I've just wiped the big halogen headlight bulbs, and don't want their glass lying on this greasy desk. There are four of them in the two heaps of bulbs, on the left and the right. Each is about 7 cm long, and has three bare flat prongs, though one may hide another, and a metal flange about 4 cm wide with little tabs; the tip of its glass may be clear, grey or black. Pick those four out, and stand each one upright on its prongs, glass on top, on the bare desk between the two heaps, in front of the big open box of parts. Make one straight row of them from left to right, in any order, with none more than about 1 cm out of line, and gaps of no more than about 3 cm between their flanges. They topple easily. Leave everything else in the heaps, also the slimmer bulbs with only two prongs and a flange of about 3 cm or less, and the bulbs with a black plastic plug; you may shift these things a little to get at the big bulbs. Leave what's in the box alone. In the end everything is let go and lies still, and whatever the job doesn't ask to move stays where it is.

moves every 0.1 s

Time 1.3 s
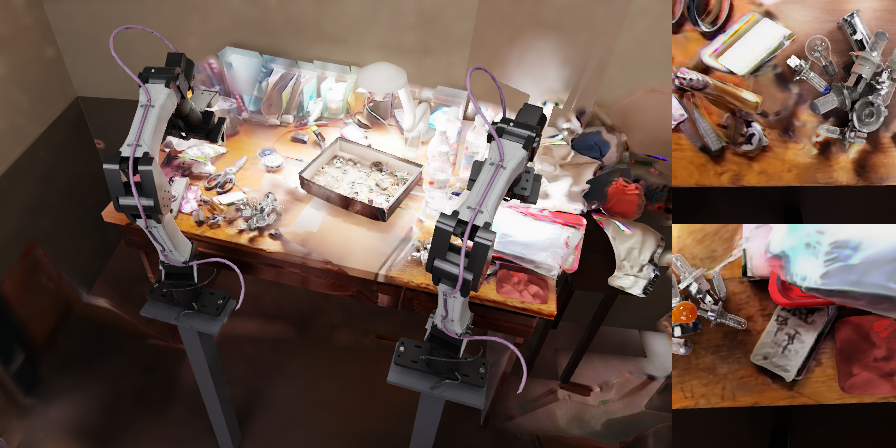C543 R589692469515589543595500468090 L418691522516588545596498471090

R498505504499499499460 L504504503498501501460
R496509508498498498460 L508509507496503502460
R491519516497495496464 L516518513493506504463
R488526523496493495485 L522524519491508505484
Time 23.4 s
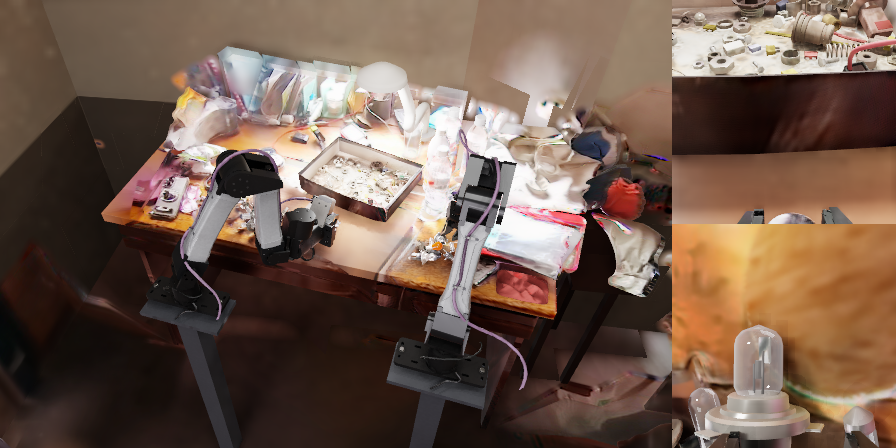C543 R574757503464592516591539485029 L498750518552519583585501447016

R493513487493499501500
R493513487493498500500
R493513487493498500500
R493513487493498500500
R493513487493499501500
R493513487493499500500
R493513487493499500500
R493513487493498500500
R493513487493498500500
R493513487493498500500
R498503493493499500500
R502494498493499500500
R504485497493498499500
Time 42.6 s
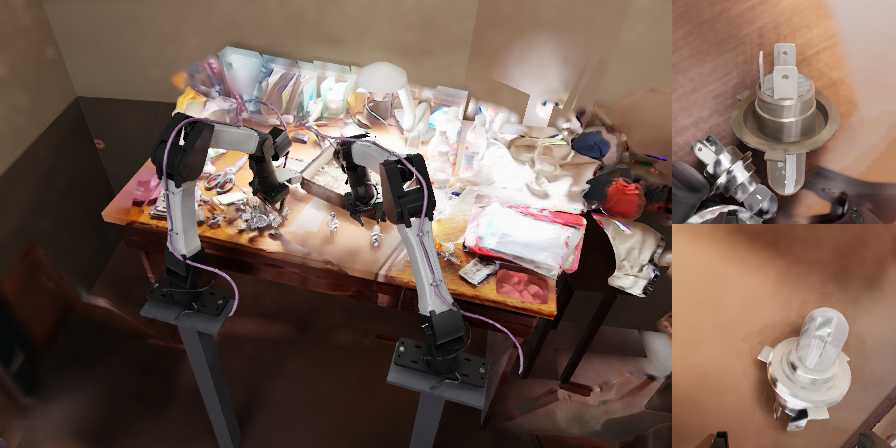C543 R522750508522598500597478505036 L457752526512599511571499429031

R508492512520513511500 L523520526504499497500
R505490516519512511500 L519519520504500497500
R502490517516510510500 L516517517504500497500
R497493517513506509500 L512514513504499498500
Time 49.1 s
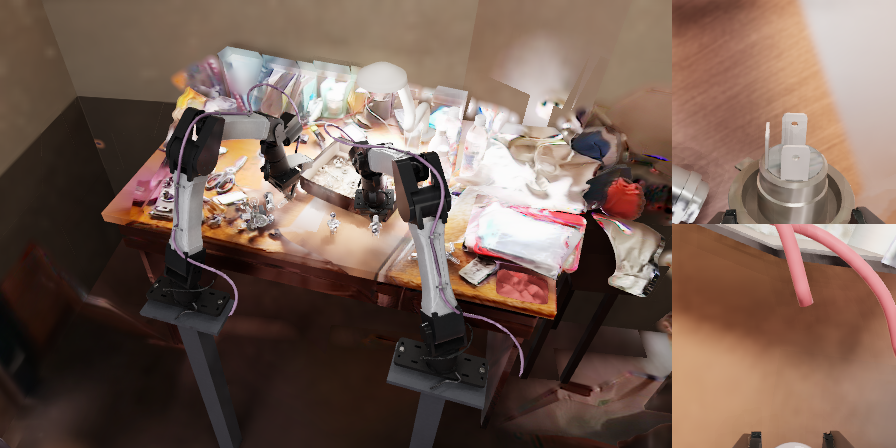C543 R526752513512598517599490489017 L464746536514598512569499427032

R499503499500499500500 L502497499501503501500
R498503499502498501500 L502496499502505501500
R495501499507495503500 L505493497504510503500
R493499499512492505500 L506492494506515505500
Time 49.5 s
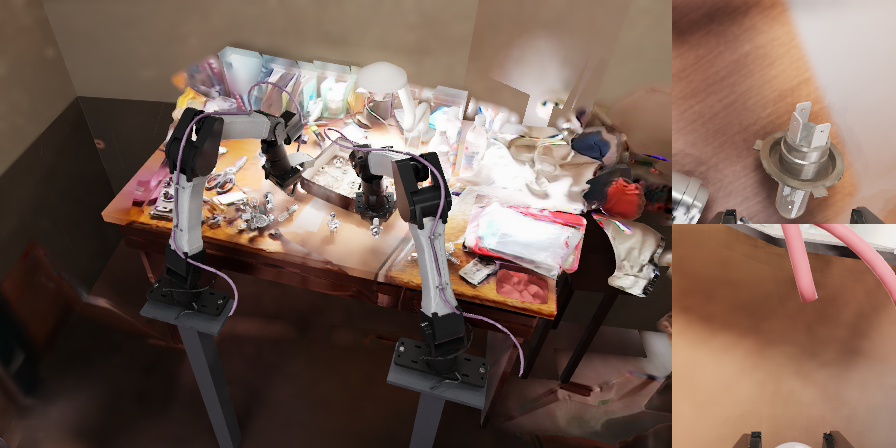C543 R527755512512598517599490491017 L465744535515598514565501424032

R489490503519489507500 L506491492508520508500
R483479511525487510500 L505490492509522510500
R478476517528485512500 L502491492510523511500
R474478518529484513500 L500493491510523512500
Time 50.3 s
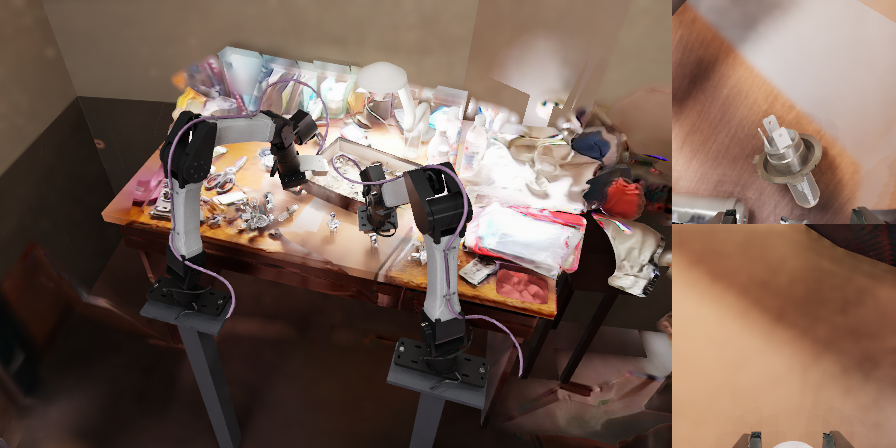C543 R524755510494587549599501511017 L472737530512596526525522406032

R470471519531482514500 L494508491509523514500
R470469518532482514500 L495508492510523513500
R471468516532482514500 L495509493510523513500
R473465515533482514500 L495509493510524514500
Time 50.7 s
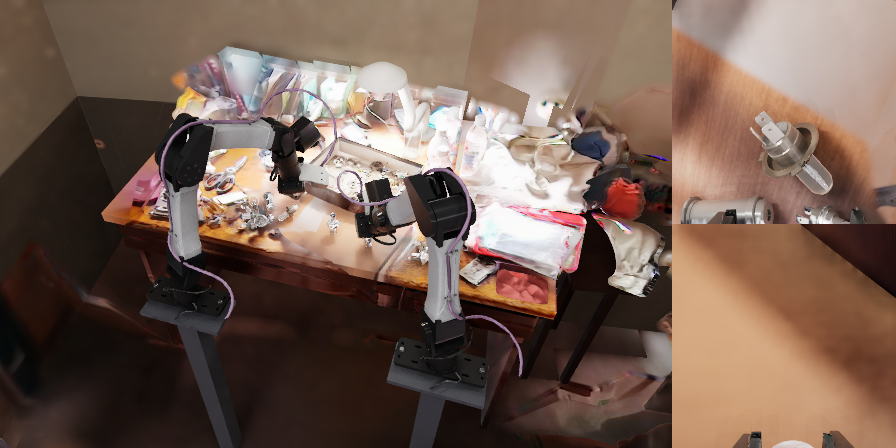C543 R518755511476572565596506528017 L472737526509594532497532405032

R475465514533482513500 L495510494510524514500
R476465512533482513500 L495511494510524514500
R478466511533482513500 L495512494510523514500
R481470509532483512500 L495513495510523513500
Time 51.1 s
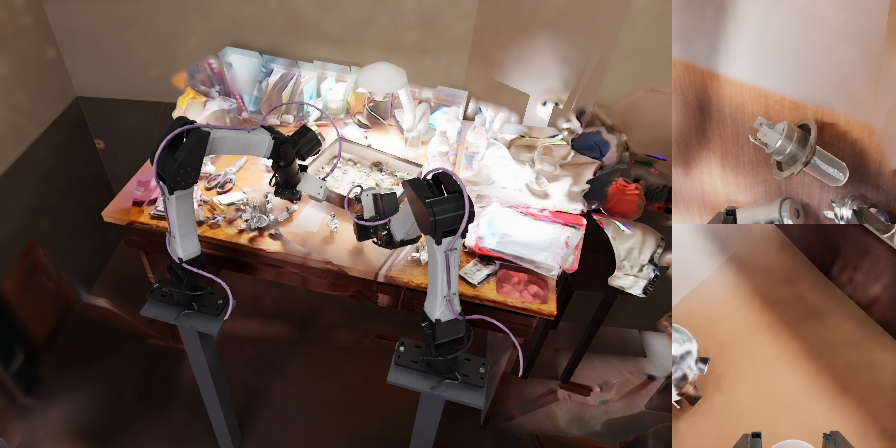C543 R513751513460552576590507543017 L472738523507592538470539413032

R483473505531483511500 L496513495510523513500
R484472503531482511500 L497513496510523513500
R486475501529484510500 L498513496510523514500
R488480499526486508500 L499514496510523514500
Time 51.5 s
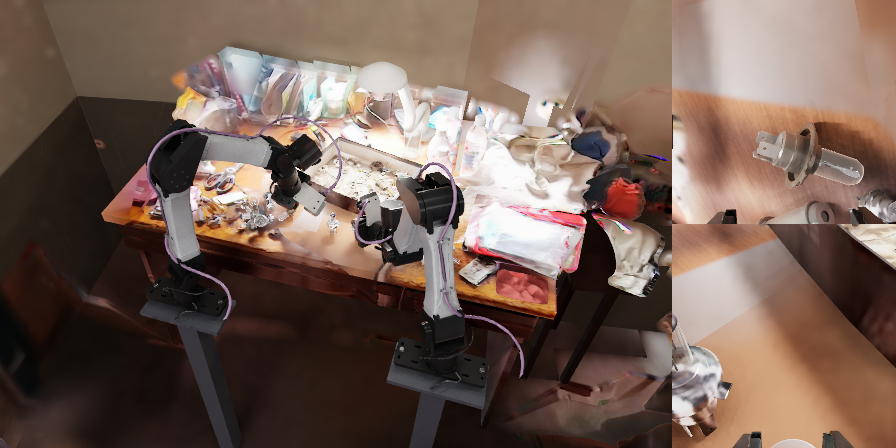C543 R511752514448534579584504554017 L473740521508589544447541426032

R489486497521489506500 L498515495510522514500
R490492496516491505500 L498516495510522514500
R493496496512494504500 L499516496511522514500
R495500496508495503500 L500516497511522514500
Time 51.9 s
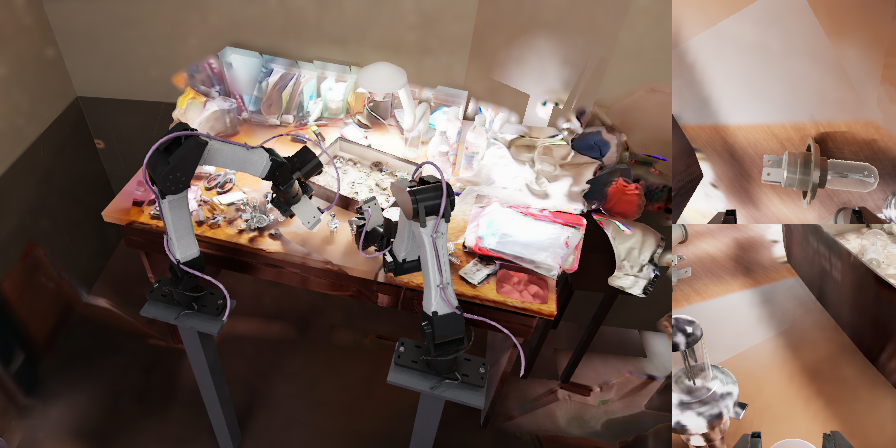C543 R510752514443521579581500559017 L474744518509587549427540444032

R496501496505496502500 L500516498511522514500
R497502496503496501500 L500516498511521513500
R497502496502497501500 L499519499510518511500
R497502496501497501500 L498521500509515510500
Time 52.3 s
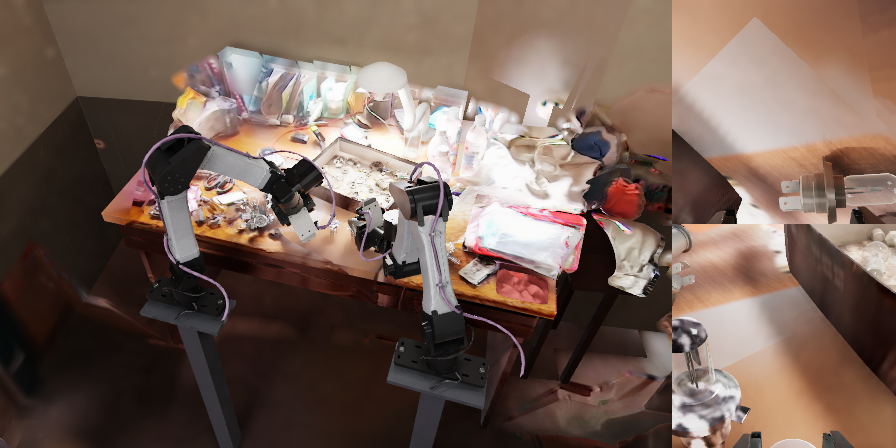C543 R509752514442519579581499559017 L475748516512583554414535464032

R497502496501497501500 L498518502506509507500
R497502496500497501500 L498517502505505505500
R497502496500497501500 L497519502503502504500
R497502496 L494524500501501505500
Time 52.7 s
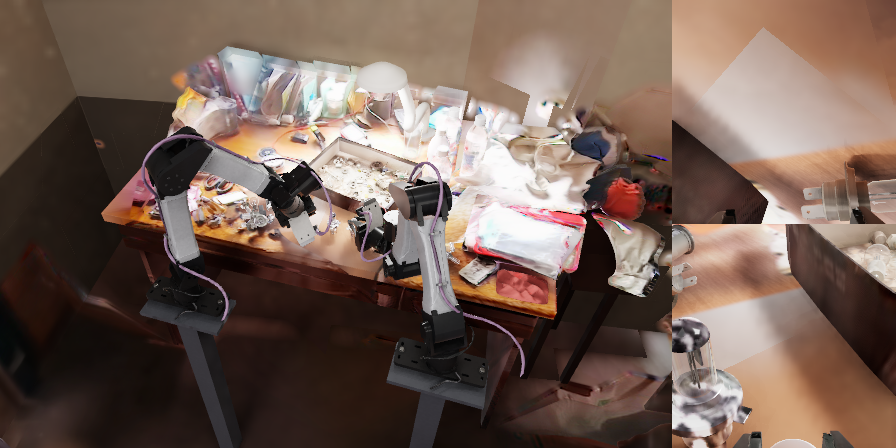C543 R509752514441518579580499560017 L476749517515581557411537472032

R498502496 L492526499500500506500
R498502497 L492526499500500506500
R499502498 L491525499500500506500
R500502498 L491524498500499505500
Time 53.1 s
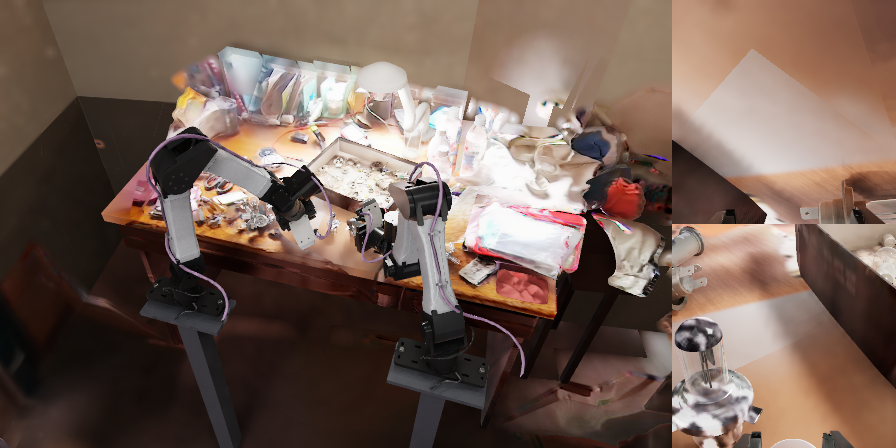C543 R509752514440517578579499561017 L476752517515580557411536473032

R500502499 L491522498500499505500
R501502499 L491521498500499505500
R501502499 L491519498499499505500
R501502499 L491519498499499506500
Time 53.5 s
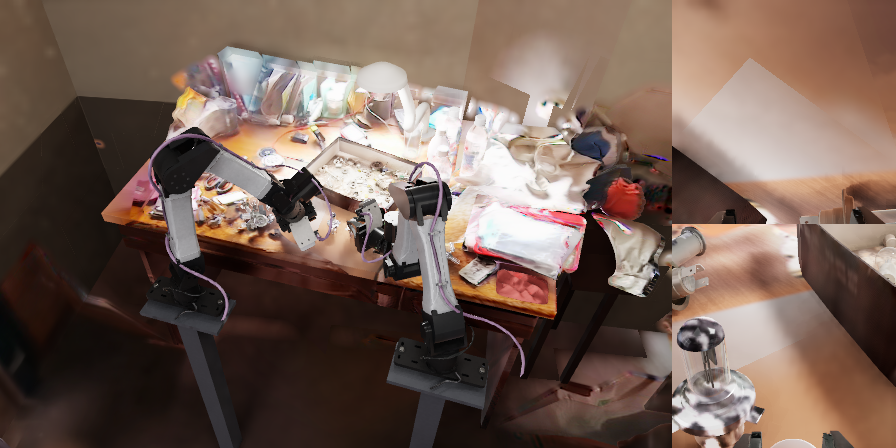C543 R509752514440517578579499561017 L477753517515580558411537473032

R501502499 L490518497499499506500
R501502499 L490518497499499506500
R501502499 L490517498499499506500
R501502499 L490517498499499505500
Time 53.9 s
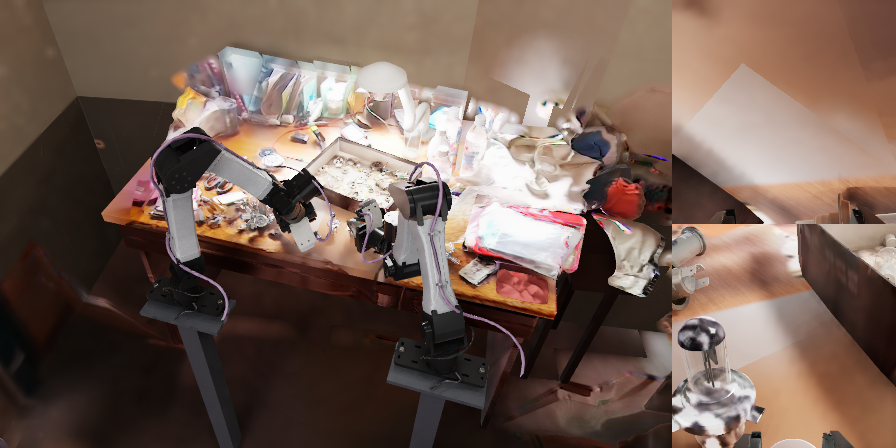C543 R509752513440517578579499561017 L476755517514581558411535473032

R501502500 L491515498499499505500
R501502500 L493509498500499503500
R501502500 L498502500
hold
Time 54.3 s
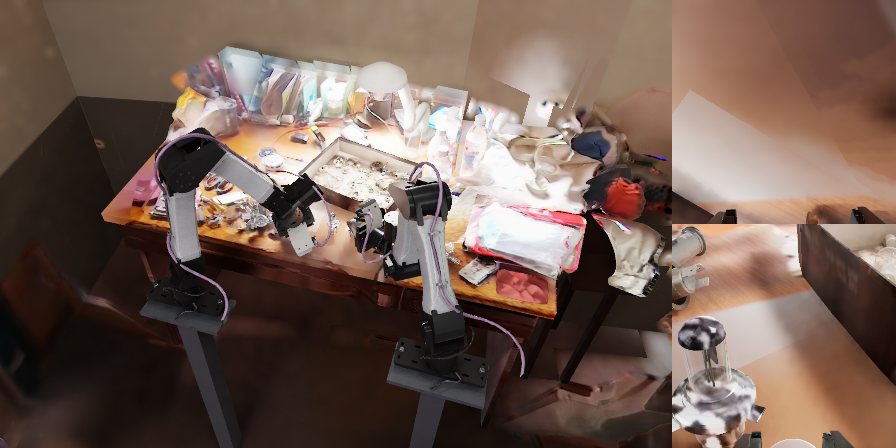C543 R509752513440517578579499561016 L474758516511581557410532472032

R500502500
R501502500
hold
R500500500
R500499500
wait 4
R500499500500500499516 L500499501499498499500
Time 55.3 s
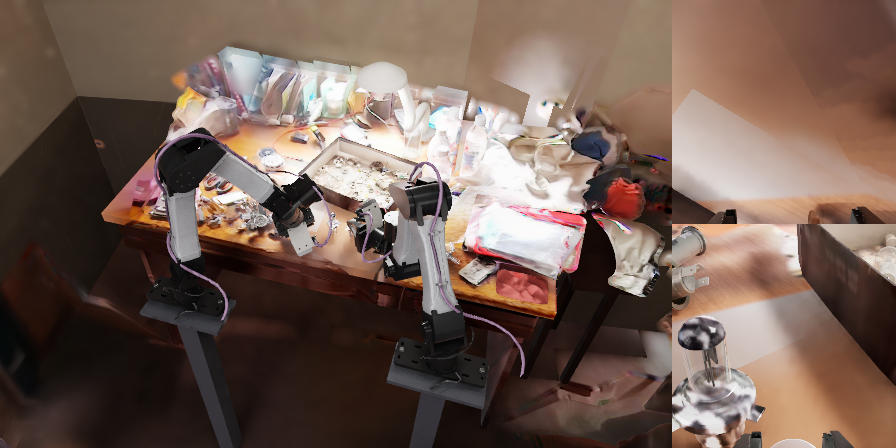C543 R509752513440517578579499561016 L474758516511581558410532472032

R500499500500500499516 L499498502498497498500
R500498500500500500511 L498494505495492496500
R500493502 L498491508493487494500
R502491499 L499486511490483492500
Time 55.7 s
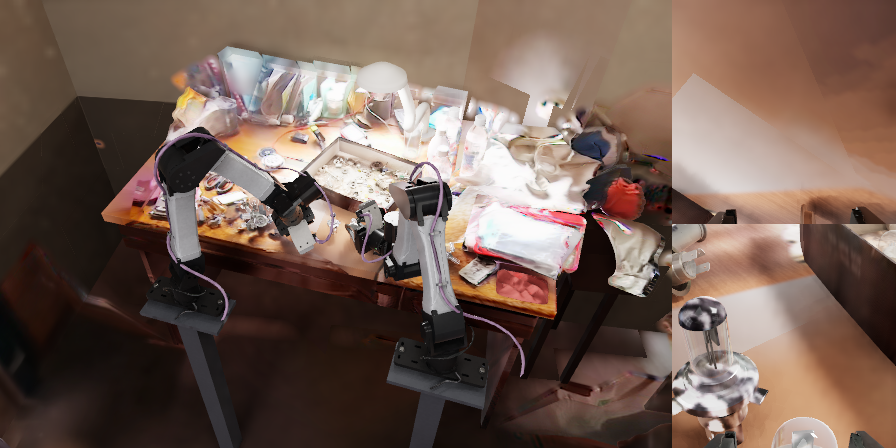C543 R509753513440520577579500561031 L474756518509582556413534465032

R505489496 L498485512489480490500
R510483489 L495488510487478490500
R514476485503501501500 L492492507486478491500
R516471485502503503500 L492493505485478491500
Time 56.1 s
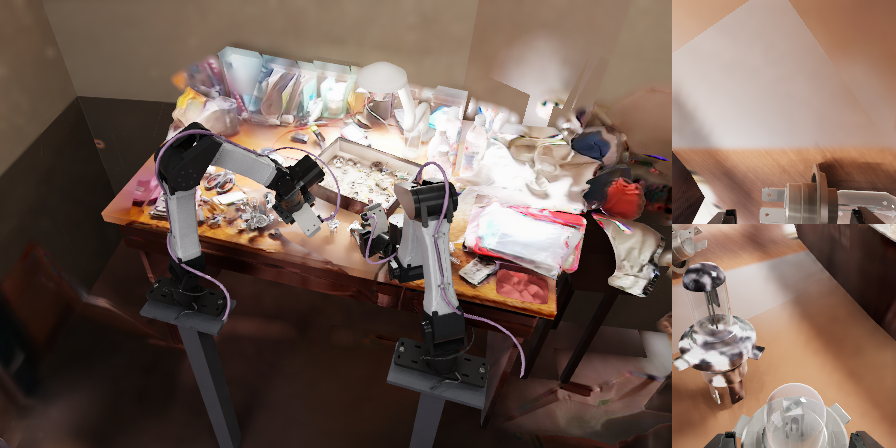C543 R513753508442525578580502559031 L473751522507586551426539445032

R514466488501505506500 L492493505485477491500
R513469494498509509500 L493492505485477490500
R514475497494514511500 L493492505485477490500
R517481500491517513500 L493493505485476490500
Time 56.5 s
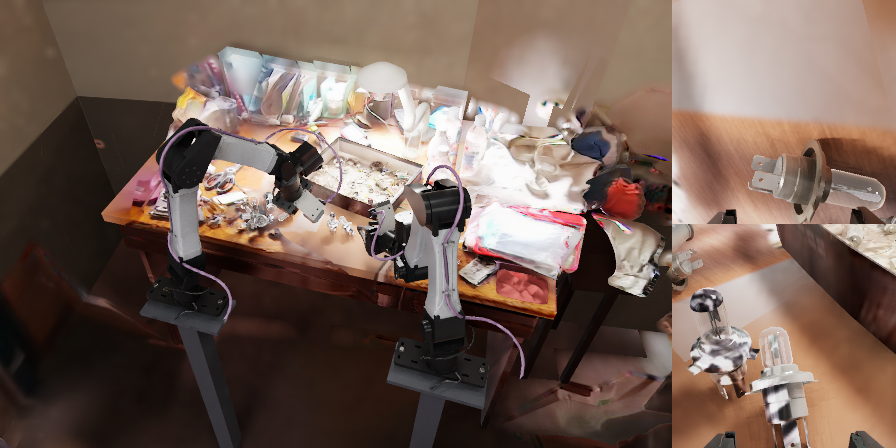C543 R518747504447527581585511552031 L471748526505590543445538426032

R519484501490520513500 L494494504485476490500
R520486501489521514500 L494494504486476490500
R519486501489521514500 L494494504486476490500
R519487500489521514500 L494495504486476490500
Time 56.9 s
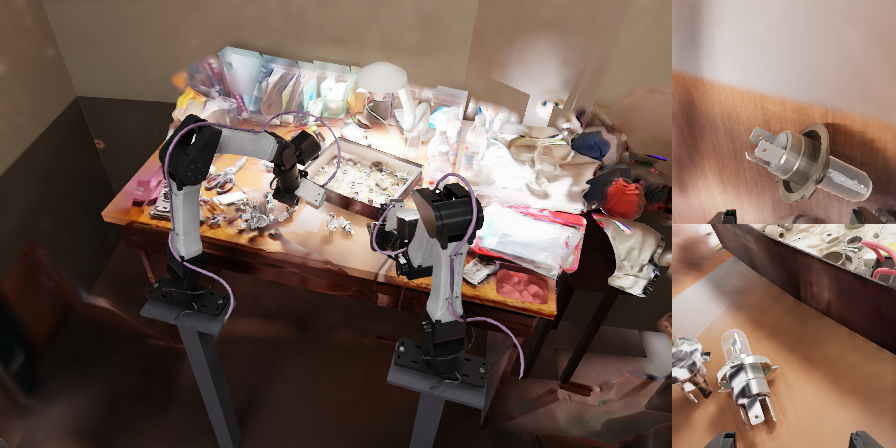C543 R524744502461534586591526531031 L470746529504594535467534412032

R519488499488521514500 L495495505486475490500
R519491498488521514500 L495496504486475490500
R519493497488522514500 L495496504486475490500
R519493498488522514500 L495496503487475490500
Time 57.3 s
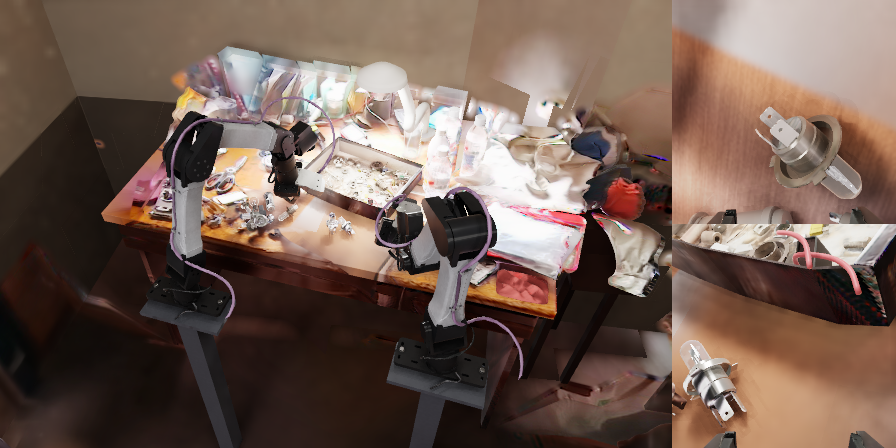C543 R531744500474543586591540507031 L468744532505596527493527404032

R519492498488522514500 L495497503487475490500
R519488500490523514500 L496497503487475490500
R519485503491523514500 L497497504487475490500
R519485503491523514500 L497498504487475490500
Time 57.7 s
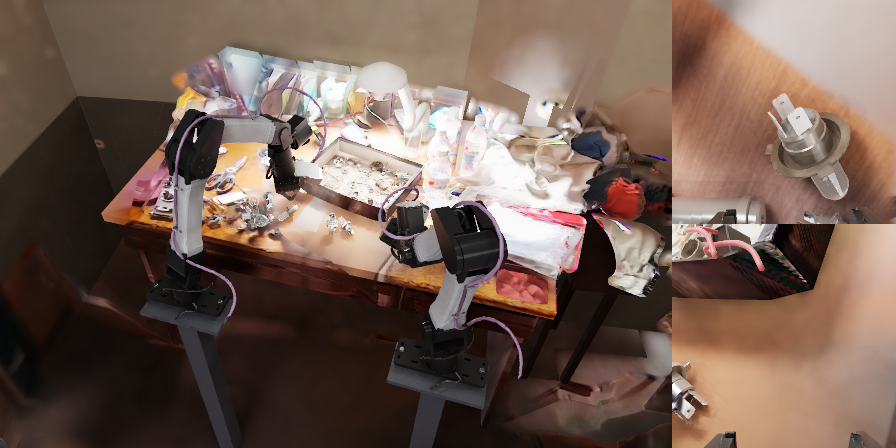C543 R537744497487555583585549481031 L466744534507598520518518403032

R519485502491523514500 L497498504487474490500
R520486501492524513500 L498498502487476491500
R520486500492524513500 L499498502487477491500
R521487500492525512500 L500498500489482493500
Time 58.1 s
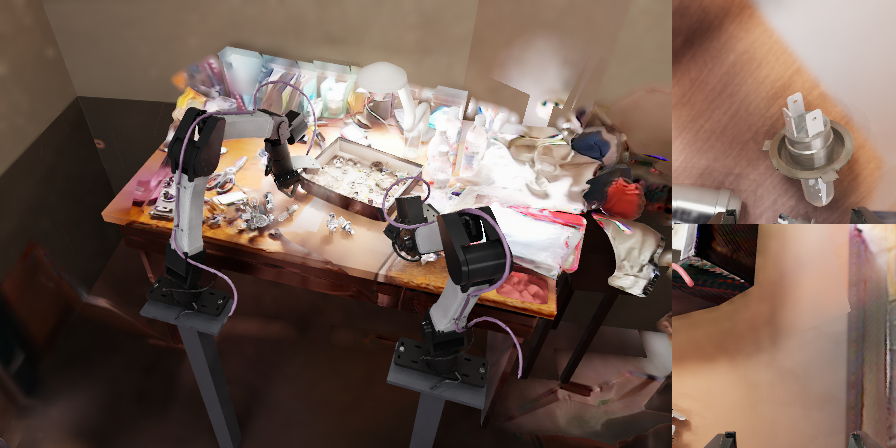C543 R541744494497565576573553457031 L465744536511599513541507409032

R522486500492525512500 L500498499491486494500
R521485500492525512500 L500498498493491496500
R521485499493525511500 L501498499495495496500
R520486499493525511500 L501498500496497497500
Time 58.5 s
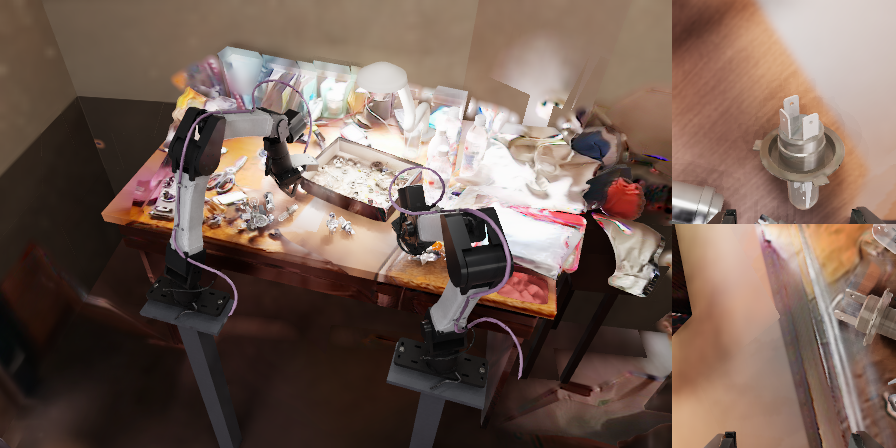C543 R547744491506576565555552435031 L465744535513599510549503413032

R519487498493525510500 L500498500497498498500
R518487498493525510500 L500498500497498498500
R517489498493525510500
R517492498492524509500
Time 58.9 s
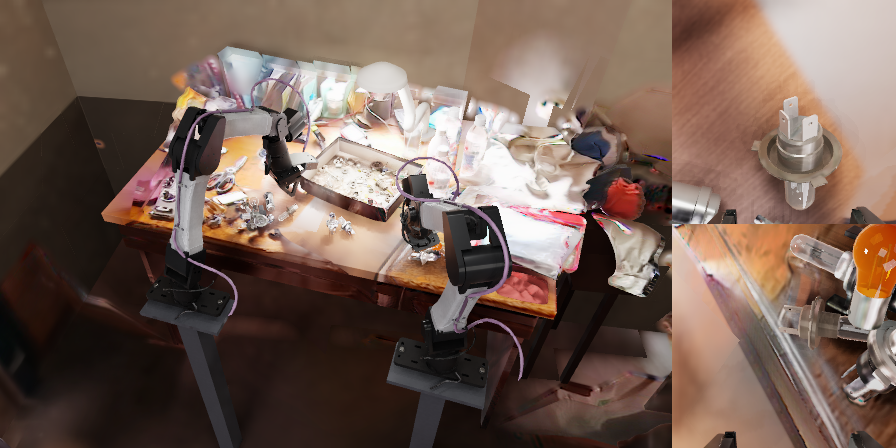C543 R552742489512583554533548419031 L465744536514599508551500414032

R517495497491524509500
R516496497491524509500
R514496498491524509500
R511497498491524509500
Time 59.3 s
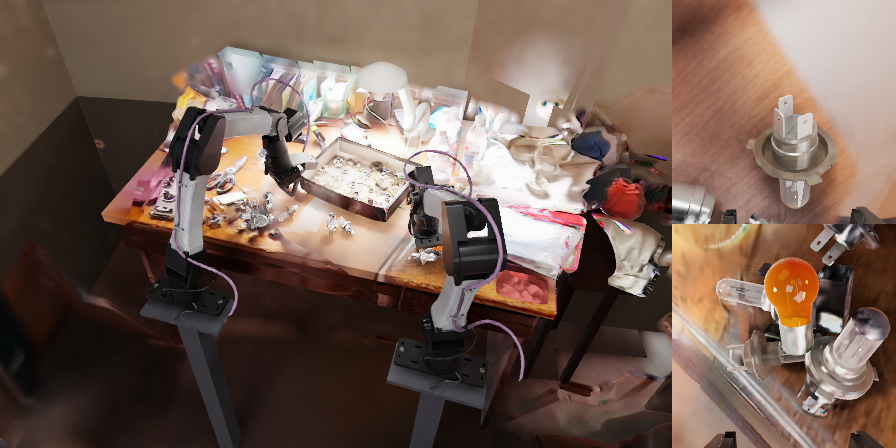C543 R557742486516591539509538408031 L466744535515599507551499414032

R509497499492523510500
R505497501495517507500
R505497501496516507500
R504498502495516507500
